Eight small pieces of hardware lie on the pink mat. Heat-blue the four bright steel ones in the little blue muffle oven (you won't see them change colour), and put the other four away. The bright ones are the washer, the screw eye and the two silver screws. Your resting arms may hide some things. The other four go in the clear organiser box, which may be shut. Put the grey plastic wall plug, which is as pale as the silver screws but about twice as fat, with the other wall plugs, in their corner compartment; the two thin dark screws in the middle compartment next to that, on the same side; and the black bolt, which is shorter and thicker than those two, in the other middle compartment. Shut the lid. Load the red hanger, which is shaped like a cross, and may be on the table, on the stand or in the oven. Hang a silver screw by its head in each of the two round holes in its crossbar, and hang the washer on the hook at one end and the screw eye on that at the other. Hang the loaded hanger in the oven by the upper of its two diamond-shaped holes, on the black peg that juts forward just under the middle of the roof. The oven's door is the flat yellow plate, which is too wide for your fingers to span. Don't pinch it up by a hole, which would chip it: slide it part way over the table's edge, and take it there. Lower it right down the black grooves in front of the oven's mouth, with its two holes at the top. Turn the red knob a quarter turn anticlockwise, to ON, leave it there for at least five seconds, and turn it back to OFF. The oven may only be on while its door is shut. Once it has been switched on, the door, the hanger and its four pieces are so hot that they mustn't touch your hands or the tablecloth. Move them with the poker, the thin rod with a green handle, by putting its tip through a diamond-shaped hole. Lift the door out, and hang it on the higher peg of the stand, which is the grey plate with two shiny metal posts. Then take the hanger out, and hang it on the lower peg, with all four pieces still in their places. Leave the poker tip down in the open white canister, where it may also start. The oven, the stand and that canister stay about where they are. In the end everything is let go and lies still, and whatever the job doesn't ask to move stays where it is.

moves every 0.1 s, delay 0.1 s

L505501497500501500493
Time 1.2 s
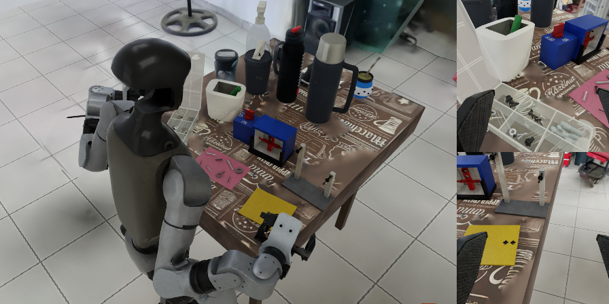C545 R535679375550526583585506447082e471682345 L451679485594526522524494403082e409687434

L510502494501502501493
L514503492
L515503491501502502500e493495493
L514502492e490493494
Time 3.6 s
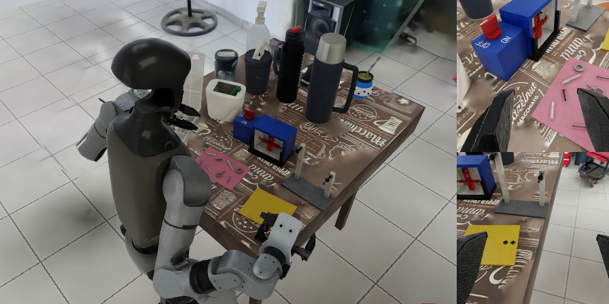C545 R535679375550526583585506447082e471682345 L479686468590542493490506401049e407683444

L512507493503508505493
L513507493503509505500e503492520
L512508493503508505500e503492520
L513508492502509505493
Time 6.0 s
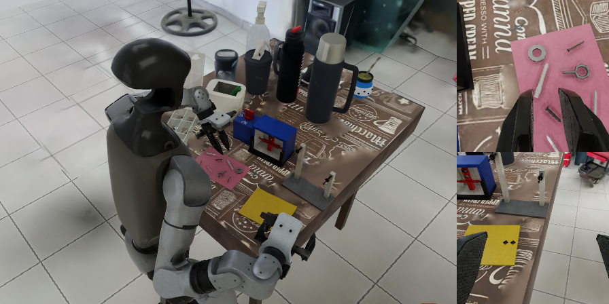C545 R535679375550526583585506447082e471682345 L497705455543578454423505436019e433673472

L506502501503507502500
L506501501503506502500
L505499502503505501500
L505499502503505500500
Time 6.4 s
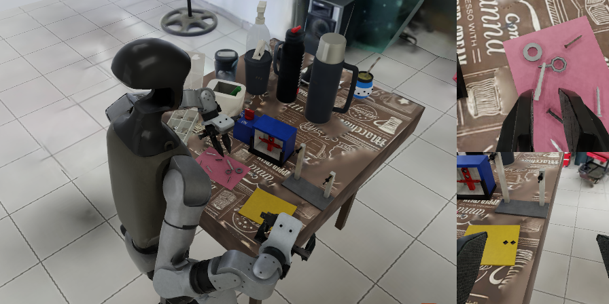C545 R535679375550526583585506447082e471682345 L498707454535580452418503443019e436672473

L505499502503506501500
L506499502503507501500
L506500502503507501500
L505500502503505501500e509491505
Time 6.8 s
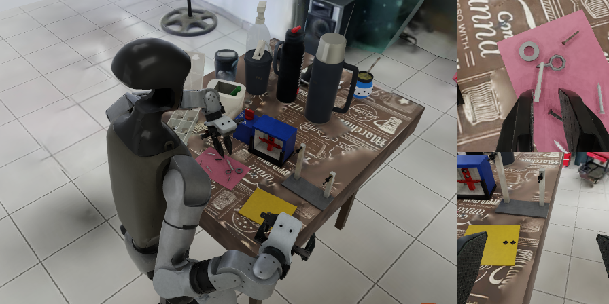C545 R535679375550526583585506447082e471682345 L498709454529583451414501450019e439672474

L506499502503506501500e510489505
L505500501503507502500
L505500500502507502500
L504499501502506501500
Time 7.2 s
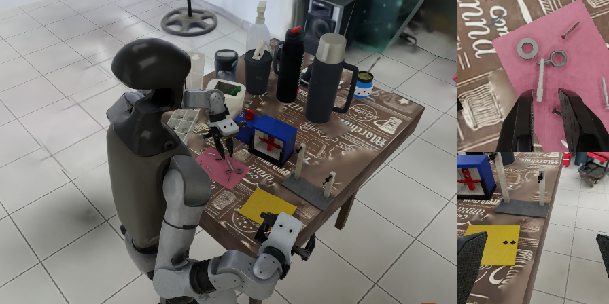C545 R535679375550526583585506447082e471682345 L498710454522585452410498456019e443669475

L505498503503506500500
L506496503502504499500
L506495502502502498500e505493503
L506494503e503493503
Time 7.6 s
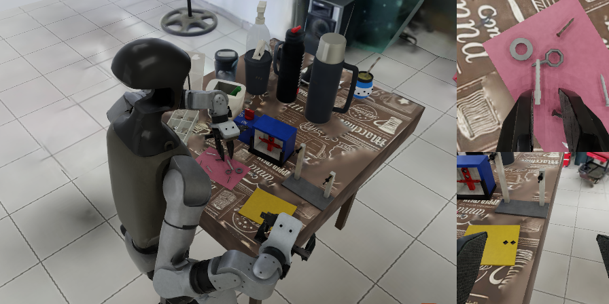C545 R535679375550526583585506447082e471682345 L498712453516586452408496462019e445669474

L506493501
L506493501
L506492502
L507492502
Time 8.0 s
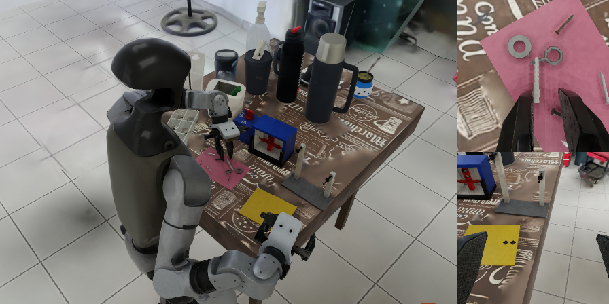C545 R535679375550526583585506447082e471682345 L498712454515587453408495462019e445668475

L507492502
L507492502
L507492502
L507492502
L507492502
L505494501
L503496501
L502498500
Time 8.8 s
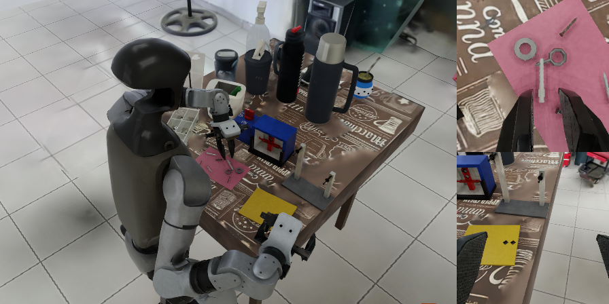C545 R535679375550526583585506447082e471682345 L499711454517587453407497462019e445668475

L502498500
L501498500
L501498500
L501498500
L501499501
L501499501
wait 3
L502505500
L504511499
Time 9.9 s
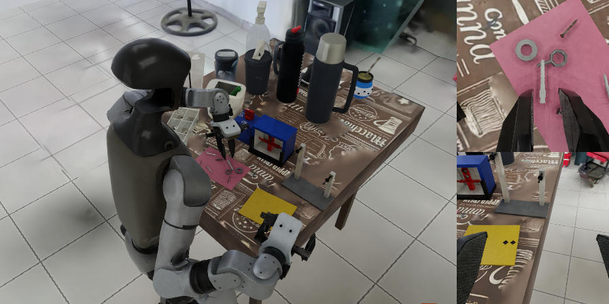C545 R535679375550526583585506447082e471682345 L499711454517586453407498462019e445668475

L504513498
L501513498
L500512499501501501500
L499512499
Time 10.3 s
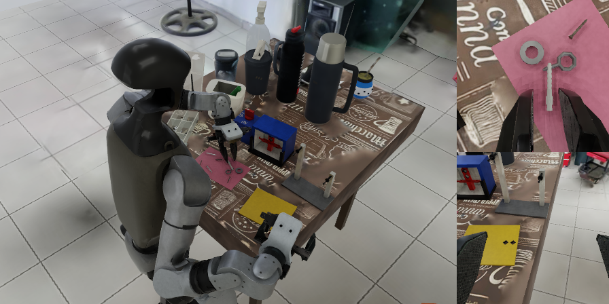C545 R535679375550526583585506447082e471682345 L501714453518586452407499462019e447669474

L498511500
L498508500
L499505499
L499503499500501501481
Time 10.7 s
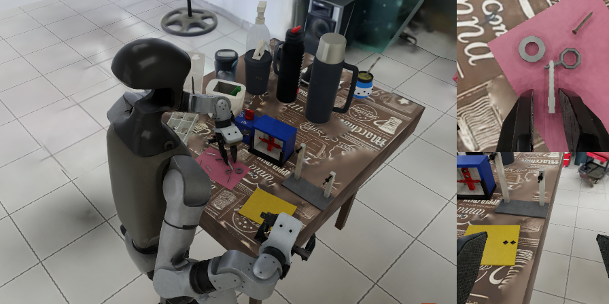C545 R535679375550526583585506447082e471682345 L501716453518586453407499462019e447670474

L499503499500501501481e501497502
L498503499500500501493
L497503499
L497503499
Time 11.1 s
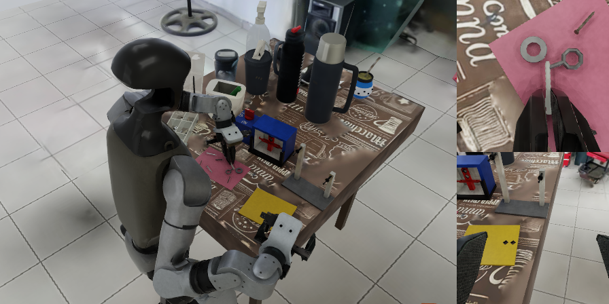C545 R535679375550526583585506447082e471682345 L501716453518586453407499463004e447669474

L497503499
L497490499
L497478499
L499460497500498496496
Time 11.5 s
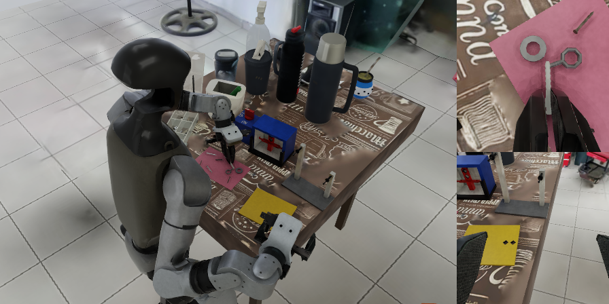C545 R535679375550526583585506447082e471682345 L501714454518587453407499462004e446668475

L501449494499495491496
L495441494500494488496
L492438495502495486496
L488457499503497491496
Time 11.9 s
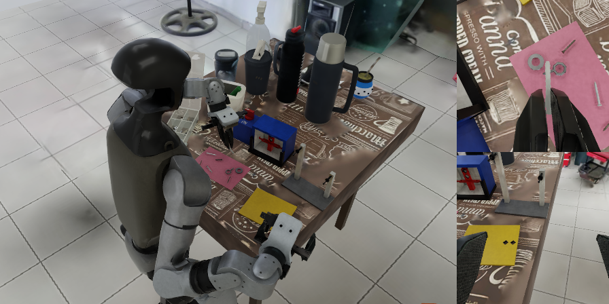C545 R535679375550526583585506447082e471682345 L500697453529585455410509457004e442662478

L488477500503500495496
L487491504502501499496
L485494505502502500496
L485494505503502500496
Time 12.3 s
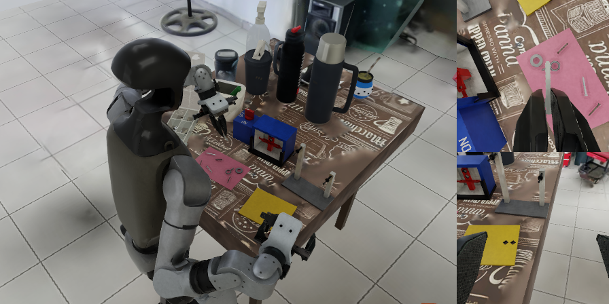C545 R535679375550526583585506447082e471682345 L495688455535584459411516457004e435657479

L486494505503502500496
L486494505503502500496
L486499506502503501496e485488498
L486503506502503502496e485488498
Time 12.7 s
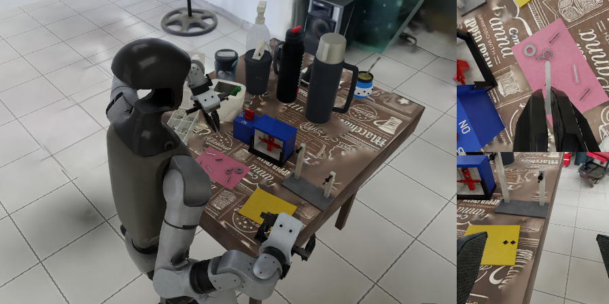C545 R535679375550526583585506447082e471682345 L490685457535586462410518460004e430654479

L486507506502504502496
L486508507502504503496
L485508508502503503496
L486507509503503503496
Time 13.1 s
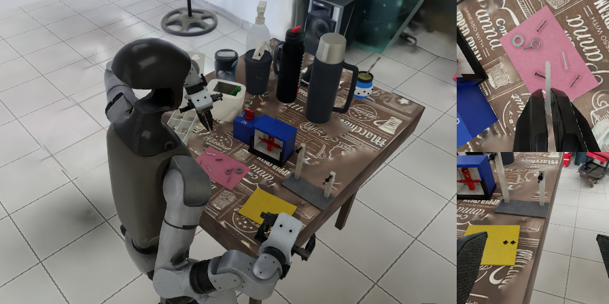C545 R535679375550526583585506447082e471682345 L485687459531588463408517465004e426650478

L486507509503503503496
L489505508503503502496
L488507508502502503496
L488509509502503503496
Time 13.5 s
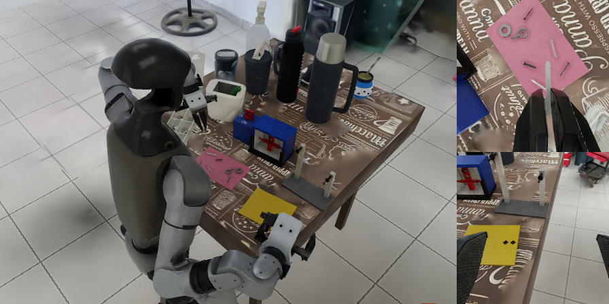C545 R535679375550526583585506447082e471682345 L481689461527589464406516470004e422648477

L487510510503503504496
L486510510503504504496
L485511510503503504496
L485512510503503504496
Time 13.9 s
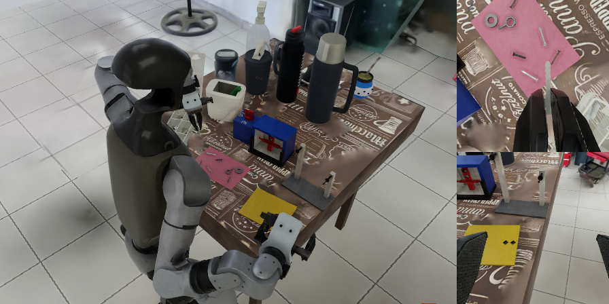C545 R535679375550526583585506447082e471682345 L477691463522591465404514475004e420647476

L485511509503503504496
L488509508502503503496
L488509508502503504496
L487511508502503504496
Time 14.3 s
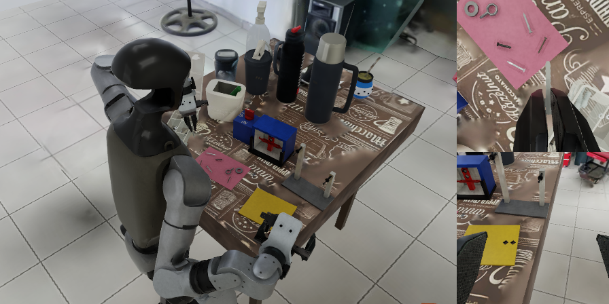C545 R535679375550526583585506447082e471682345 L473694466518593467403512480004e419646475

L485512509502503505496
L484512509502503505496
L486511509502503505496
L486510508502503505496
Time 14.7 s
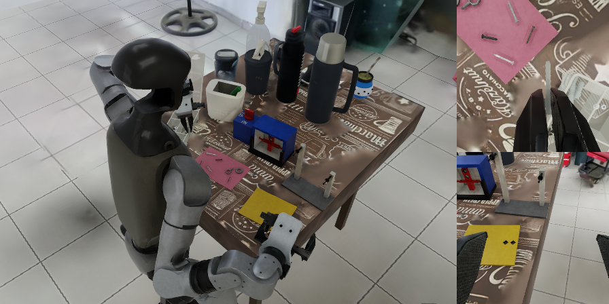C545 R535679375550526583585506447082e471682345 L469697468514594468402509485004e418646475

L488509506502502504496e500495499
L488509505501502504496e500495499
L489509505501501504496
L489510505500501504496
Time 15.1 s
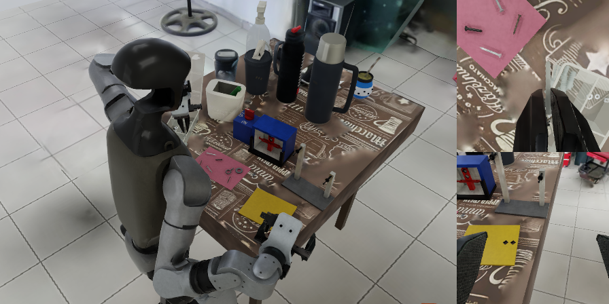C545 R535679375550526583585506447082e471682345 L466699470509595470401506489004e418645475

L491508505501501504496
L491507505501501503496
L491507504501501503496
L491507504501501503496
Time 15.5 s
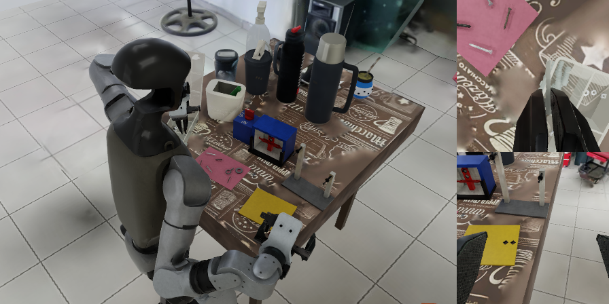C545 R535679375550526583585506447082e471682345 L464701471507595471400505492004e418645475

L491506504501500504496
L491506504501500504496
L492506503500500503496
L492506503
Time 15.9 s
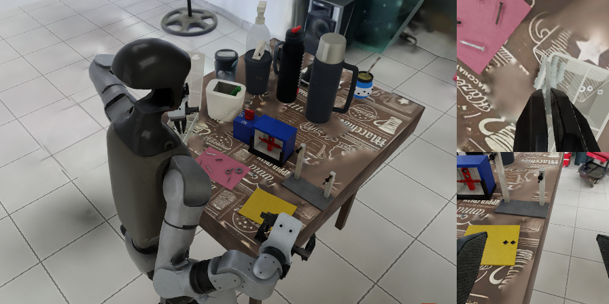C545 R535679375550526583585506447082e471682345 L463702472505596472400503493004e418645475

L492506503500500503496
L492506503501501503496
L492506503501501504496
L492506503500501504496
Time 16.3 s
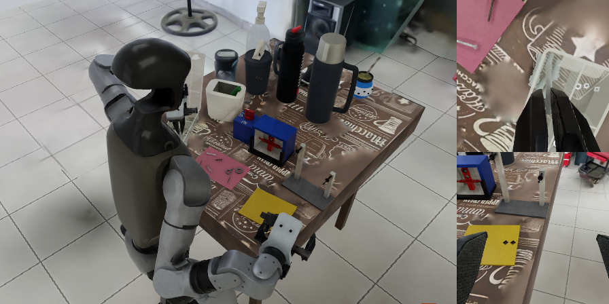C545 R535679375550526583585506447082e471682345 L462703473504596473400502495004e418645475

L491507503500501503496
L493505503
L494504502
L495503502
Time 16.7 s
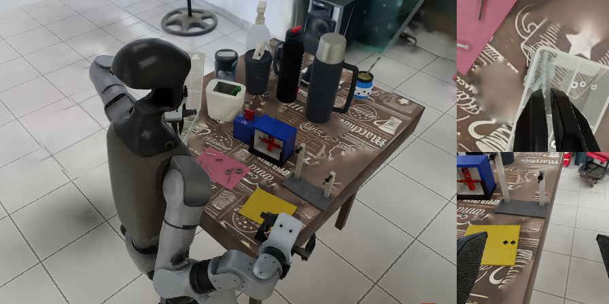C545 R535679375550526583585506447082e471682345 L461704473501596473400501497004e418646475

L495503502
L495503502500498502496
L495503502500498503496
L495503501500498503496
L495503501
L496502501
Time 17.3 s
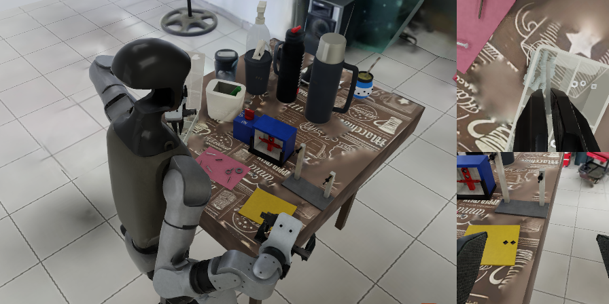C545 R535679375550526583585506447082e471682345 L461704473502596473400501497004e418646475

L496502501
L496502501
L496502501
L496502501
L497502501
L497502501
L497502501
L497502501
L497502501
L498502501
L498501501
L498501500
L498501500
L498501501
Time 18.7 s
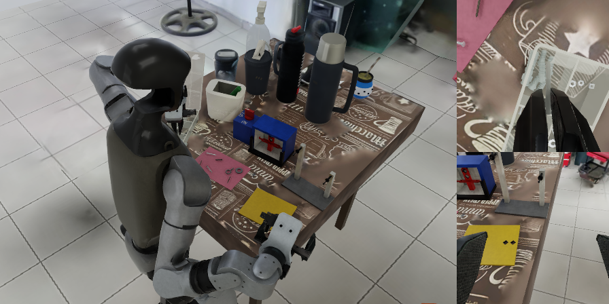C545 R535679375550526583585506447082e471682345 L460704474501596473400500496004e418646475

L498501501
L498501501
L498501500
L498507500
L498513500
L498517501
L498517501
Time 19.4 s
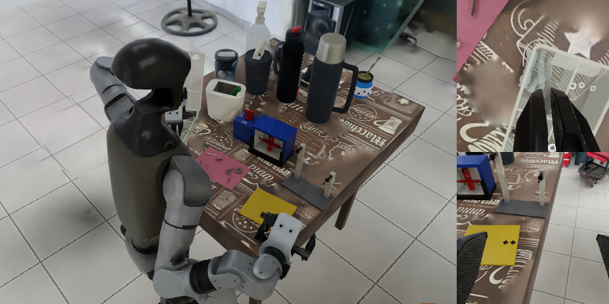C545 R535679375550526583585506447082e471682345 L460707474500596473400499496004e418647475

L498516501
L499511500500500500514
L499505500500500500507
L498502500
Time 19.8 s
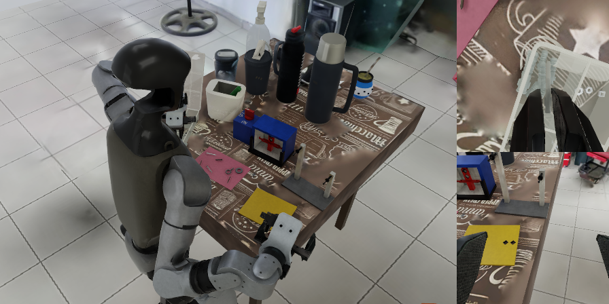C545 R535679375550526583585506447082e471682345 L460711474500596473400499496010e419650475

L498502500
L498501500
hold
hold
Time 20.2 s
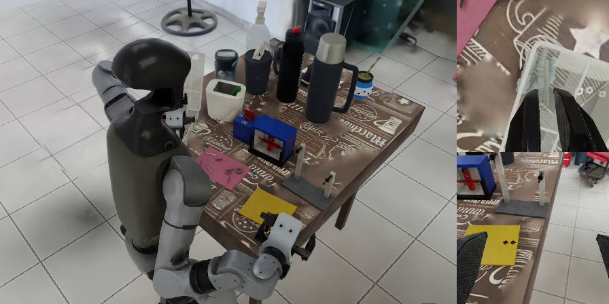C545 R535679375550526583585506447082e471682345 L460711474500596473400499496011e419650475

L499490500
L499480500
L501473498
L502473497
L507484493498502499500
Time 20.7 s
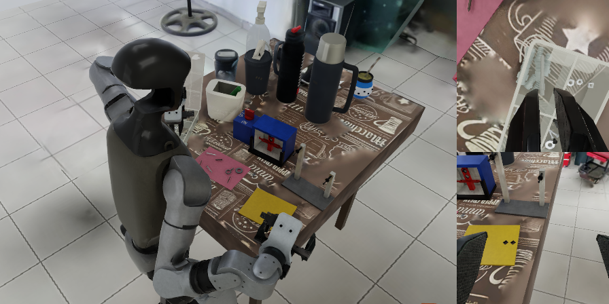C545 R535679375550526583585506447082e471682345 L459705474500596474400499496011e418647475

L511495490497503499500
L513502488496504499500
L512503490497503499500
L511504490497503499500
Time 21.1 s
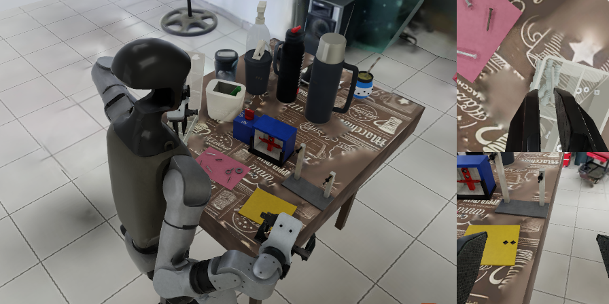C545 R535679375550526583585506447082e471682345 L463703471500595470400500500011e419648475

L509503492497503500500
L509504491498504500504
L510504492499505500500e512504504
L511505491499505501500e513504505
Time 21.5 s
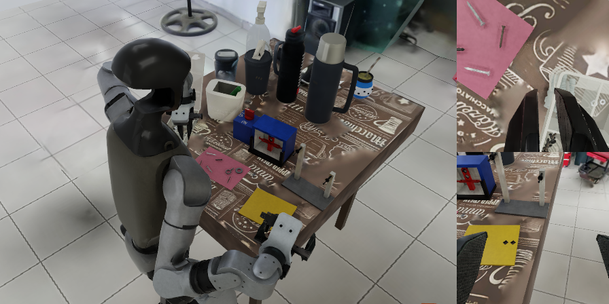C545 R535679375550526583585506447082e471682345 L467704467500594467400501504013e422652477

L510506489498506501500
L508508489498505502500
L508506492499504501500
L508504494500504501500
